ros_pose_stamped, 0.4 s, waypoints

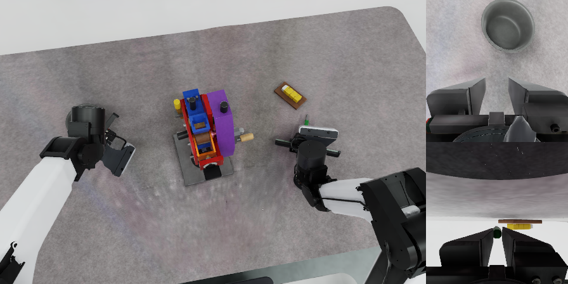R 455 -319 22, 84 -35 -41, 38 93 -1, 11. L 483 252 90, 49 23 -84, 70 -68 22, 29. Camera 162 1 748, 38 -6 -92, -16 -99 0
right_pose: {position: {x: 0.4548, y: -0.3194, z: 0.0218}, orientation: {x: 0.159, y: 0.826, z: -0.107, w: 0.531}}
right_gripper: {position: 0.0115}
left_pose: {position: {x: 0.4831, y: 0.2515, z: 0.0903}, orientation: {x: -0.873, y: -0.399, z: -0.280, w: 0.001}}
left_gripper: {position: 0.0287}

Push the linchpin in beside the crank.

right_pose: {position: {x: 0.4029, y: -0.2233, z: 0.1191}, orientation: {x: 0.118, y: 0.808, z: 0.000, w: 0.577}}
right_gripper: {position: 0.0000}
left_pose: {position: {x: 0.4832, y: 0.2515, z: 0.0904}, orientation: {x: -0.873, y: -0.399, z: -0.279, w: 0.002}}
